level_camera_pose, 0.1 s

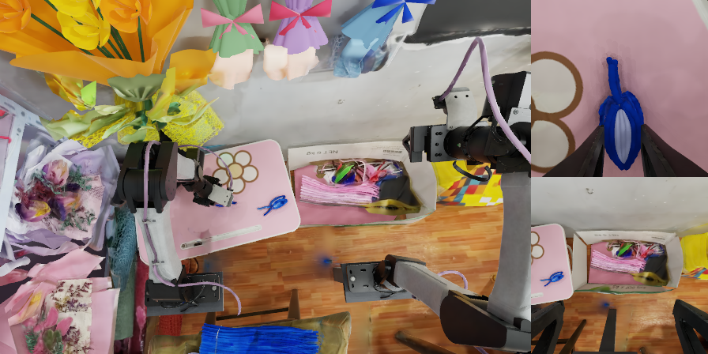R 339 537 244, -3 89 45, 100 0 8, 90. L -186 984 222, 29 95 -10, -33 0 -94, 28. Camera 1029, -1 96 29, 100 1 0
R585634311497589545600500508090 L453746306529595490467500406028

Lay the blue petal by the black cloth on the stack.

L454747306530595489467499406023
